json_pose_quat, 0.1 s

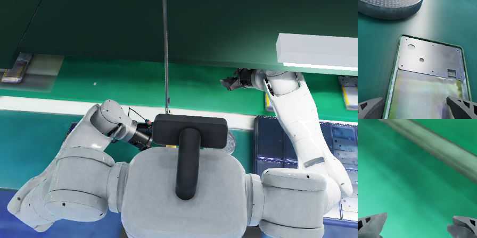R 569 -116 128, 55 54 -64, 71 -71 0, 57. L 305 78 15, -6 -75 -65, -97 -11 21, 53. Camera -246 -12 1044, 56 5 -83, 10 -100 0
{"right": {"position": [0.569, -0.116, 0.128], "rotation": [0.161, -0.836, -0.347, -0.394], "gripper": 0.057}, "left": {"position": [0.305, 0.078, 0.015], "rotation": [0.343, 0.705, -0.574, 0.236], "gripper": 0.053}}

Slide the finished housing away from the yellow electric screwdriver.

{"left": {"position": [0.297, 0.082, 0.017], "rotation": [0.343, 0.704, -0.575, 0.237], "gripper": 0.052}}
